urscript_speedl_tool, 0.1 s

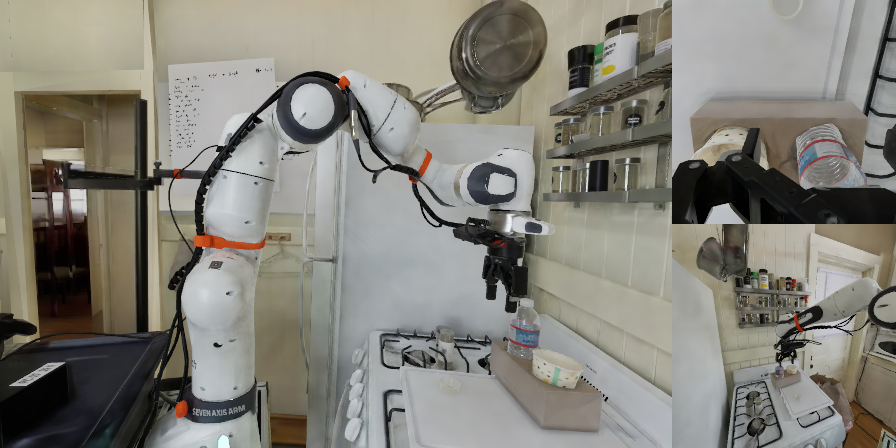R 383 235 731, -1 100 -2, 1 2 100, 87. Camera 491, 0 9 100, 100 -4 0

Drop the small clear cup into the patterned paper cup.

speedl(in_tool([0.174, -0.047, 0.182, 0.00, 0.00, 0.00]), a=5)
rq_move(0)
